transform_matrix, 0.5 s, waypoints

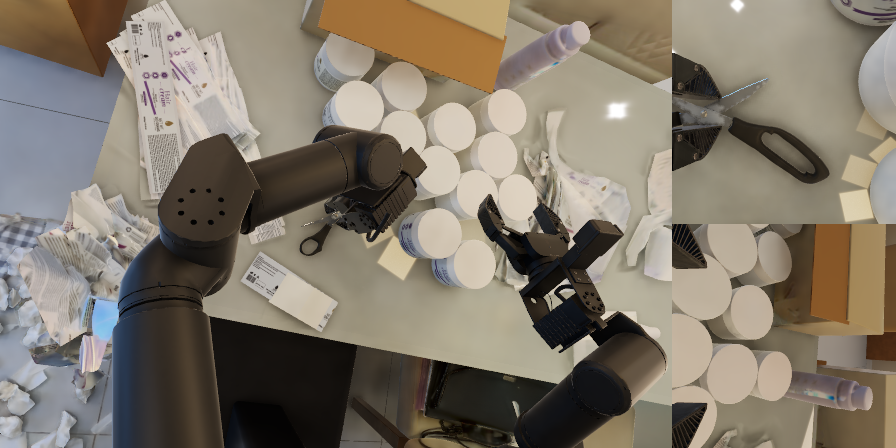R 481 -223 211, 80 11 -59, 14 -99 -1, 108. L 397 34 19, 1 0 -100, -53 -85 0, 26. Camera 246 278 866, 15 -28 -95, 22 -93 30
right matrix: 0.584 0.137 0.800 0.481 0.076 -0.991 0.114 -0.223 0.808 -0.006 -0.589 0.211; gripper: 0.108
left matrix: 0.847 -0.531 0.009 0.397 -0.531 -0.847 -0.001 0.034 0.008 -0.004 -1.000 0.019; gripper: 0.026

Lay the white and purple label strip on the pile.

left matrix: 0.844 -0.536 0.002 0.394 -0.536 -0.844 -0.003 0.033 0.004 0.002 -1.000 0.016; gripper: 0.040
